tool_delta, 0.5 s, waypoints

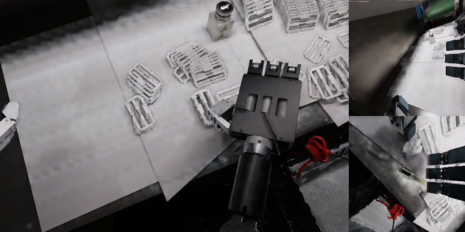R 164 506 166, 14 98 -10, -82 6 -57, 57, tips -111 -59 135, -119 -125 137, -94 -143 136, -70 -162 130. L -387 350 121, -2 35 94, 100 -1 3, 114, tips -111 41 144, -161 174 130, -136 196 129, -109 215 121. Camera 547, 0 96 29, 100 0 0

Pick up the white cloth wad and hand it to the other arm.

R496504522500500500499t502500500i501501498r500501500 L498500500500500500500i500500500m500500500r500500500
